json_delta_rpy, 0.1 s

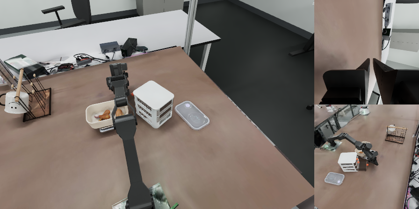R 702 -137 76, 81 -34 -48, 46 -15 88, 7. Camera -120 -1 736, 62 -26 -74, -39 -92 0

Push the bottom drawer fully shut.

{"arm": {"position": {"x": -3.2, "y": -3.6, "z": -1.6}, "rotation": {"roll": 0.0, "pitch": 1.1, "yaw": -0.8}}}
